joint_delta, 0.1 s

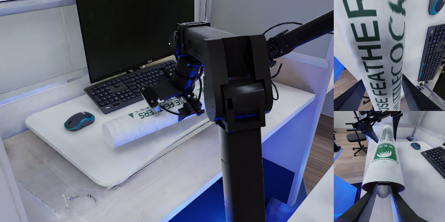R joints 8 95 62 -20 -58 -54, 355 -104 96, 17 88 -44, 98 -17 4, 28. L joints -33 107 101 -60 -10 -112, 388 79 108, 37 -9 -92, 91 -16 38, 67. Camera -117 614 516, 62 -62 -49, -71 -70 0

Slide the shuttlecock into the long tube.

R500500497504509502495 L500500500500499500460
